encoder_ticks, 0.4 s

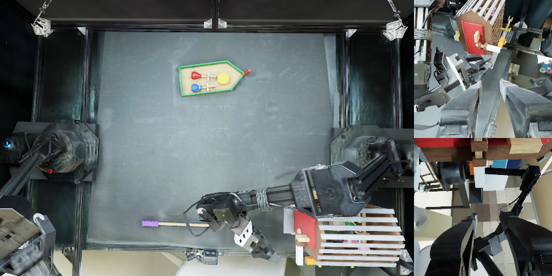R joints 15 44 -11 65 123 139, -259 -165 176, -54 -84 1, 1 0 100, 27. L joints -51 30 -34 -117 -77 102, -310 -22 317, 33 -85 -42, -93 -36 1, 23. Camera -6 -1 870, 7 2 -100, 2 -100 -2
2219,2545,1923,2786,3451,3627,27,1469,2387,1662,711,1171,3205,23

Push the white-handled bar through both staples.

2216,2570,1869,2801,3464,3662,28,1469,2387,1662,711,1171,3205,22
